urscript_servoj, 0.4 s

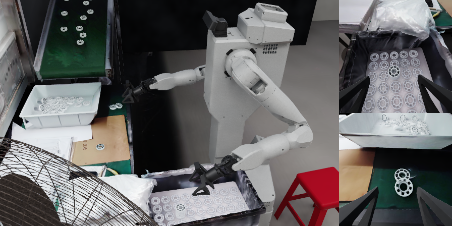R joints 3 -37 9 99 -42 -26 -13, 635 -357 79, 88 3 -47, 4 -100 0, 66. L joints -47 13 40 -125 20 34 27, 286 509 110, 80 2 -60, 2 -100 0, 85. Camera 492 1589 1279, -7 -82 -56, -100 9 0
servoj([0.0504, -0.6472, 0.1658, 1.7211, -0.7269, -0.4585, -0.2216]) # right
rq_move(68) # right
servoj([-0.8241, 0.2338, 0.6927, -2.1857, 0.3552, 0.5982, 0.4632]) # left
rq_move(14) # left

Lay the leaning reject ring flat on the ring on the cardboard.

servoj([0.0552, -0.6624, 0.1589, 1.6762, -0.7238, -0.4152, -0.1812]) # right
rq_move(65) # right
rq_move(12) # left
